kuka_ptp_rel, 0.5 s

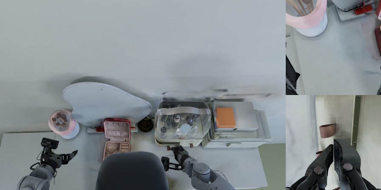R joints -99 -29 67 -125 -108 -18 25, 361 -203 88, 67 36 -65, 70 -2 71, 0. L joints 109 -81 -123 -133 51 -30 -61, 353 347 202, 78 -21 -59, -25 -97 1, 121. Camera 76 -31 1299, 45 -1 -89, -3 -100 0

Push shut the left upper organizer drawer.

R: PTP_REL {A1 2.62, A2 -1.33, A3 -0.58, A4 1.60, A5 0.21, A6 -1.76, A7 -0.47}
